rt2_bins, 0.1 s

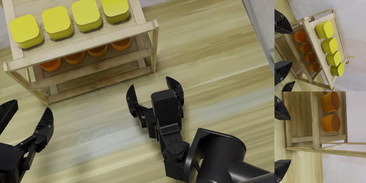R 346 -81 120, 81 -11 -57, -13 -99 0, 85. L 340 182 316, 67 -47 -58, -57 -82 0, 60. Camera 160 28 979, 20 -8 -98, -37 -93 0

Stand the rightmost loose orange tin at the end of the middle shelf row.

0 128 128 128 128 128 128 49 128 128 128 128 128 128 111
